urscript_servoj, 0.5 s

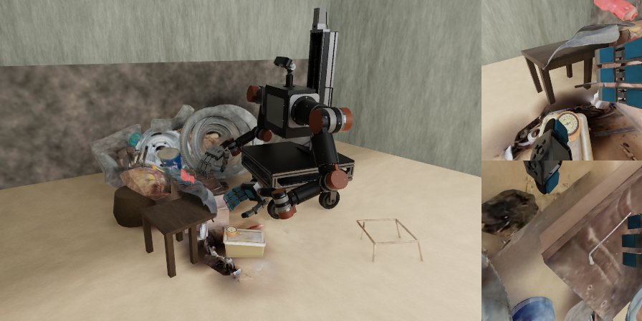R joints 99 -89 74 62 -70 30 -130, 399 -299 191, 10 -19 -98, -98 -21 -6, 128, tips -102 -39 148, -159 -194 131, -124 -204 134, -96 -224 130. L joints -91 -59 -86 76 -105 -75 -15, 460 367 224, 85 27 -45, 38 -91 18, 73, tips -102 56 141, -118 145 144, -88 158 142, -59 170 138. Camera 943 1739 1035, -32 -88 -34, -94 34 0
servoj([1.7365, -1.5476, 1.2948, 1.0804, -1.2200, 0.5256, -2.2631]) # right
rq_move(25) # right
set_thumb([-0.102, -0.039, 0.148]) # right
set_index([-0.159, -0.194, 0.131]) # right
set_middle([-0.124, -0.204, 0.134]) # right
set_ring([-0.096, -0.224, 0.130]) # right
servoj([-1.5807, -1.0230, -1.4968, 1.3344, -1.8278, -1.3175, -0.2648]) # left
rq_move(127) # left
set_thumb([-0.102, 0.056, 0.141]) # left
set_index([-0.118, 0.145, 0.144]) # left
set_middle([-0.088, 0.158, 0.142]) # left
set_ring([-0.059, 0.170, 0.138]) # left

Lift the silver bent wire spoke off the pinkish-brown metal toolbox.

servoj([1.7303, -1.5343, 1.2945, 1.0854, -1.2171, 0.5466, -2.2616]) # right
rq_move(23) # right
set_thumb([-0.102, -0.040, 0.148]) # right
rq_move(123) # left
set_thumb([-0.101, 0.056, 0.141]) # left
set_middle([-0.088, 0.157, 0.142]) # left
set_ring([-0.058, 0.169, 0.138]) # left
